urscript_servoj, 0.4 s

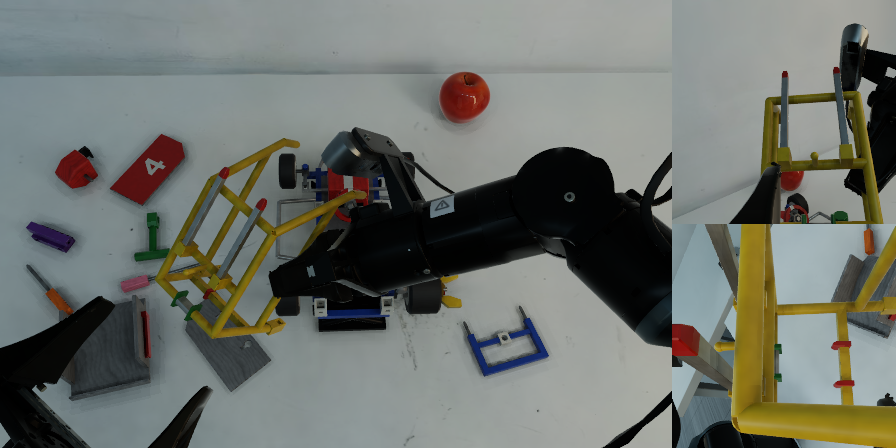R joints 29 100 -88 60 60 -24, 301 60 273, 0 86 -51, 50 -45 -74, 7. L joints -10 36 -19 52 -36 -47, 217 150 327, 77 -62 15, -62 -78 -10, 88. Camera 97 23 684, 53 0 -85, -1 -100 0
servoj([0.4985, 1.7430, -1.5390, 1.0460, 1.0457, -0.4191]) # right
rq_move(238) # right
servoj([-0.1708, 0.6319, -0.3258, 0.9139, -0.6352, -0.8234]) # left
rq_move(30) # left

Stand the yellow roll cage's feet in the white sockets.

servoj([0.5246, 1.7004, -1.4480, 1.1666, 1.0539, -0.5356]) # right
rq_move(255) # right
rq_move(28) # left
